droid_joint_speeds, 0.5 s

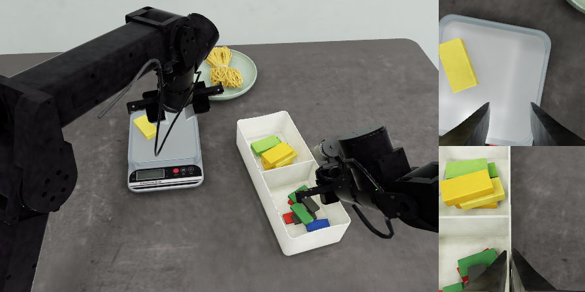R joints 26 71 28 -2 10 10, 302 -198 59, 67 13 -73, 19 -98 0, 5. L joints -33 128 120 -64 -15 -42, 446 61 99, 33 7 -94, 19 -98 0, 36. Camera -73 29 609, 65 -6 -76, -10 -100 0

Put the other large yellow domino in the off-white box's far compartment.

[0.00, 0.00, 0.00, 0.00, 0.00, 0.00, 1.00, 0.20, 0.10, 0.18, -0.18, -0.05, -0.32, 0.60]
